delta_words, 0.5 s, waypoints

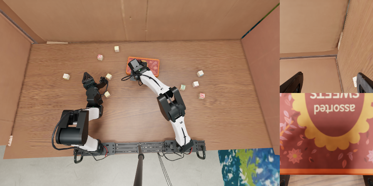R 7 908 395, 1 93 36, 99 4 -11, 86. L -316 793 347, -44 12 89, 5 99 -11, 59. Camera 932, 0 96 29, 100 0 0

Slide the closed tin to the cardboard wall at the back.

R right 20 down 3 away 82 tipaway 6 ccw 7 tipright 3 open 1 L right 0 tipaway 0 open 1
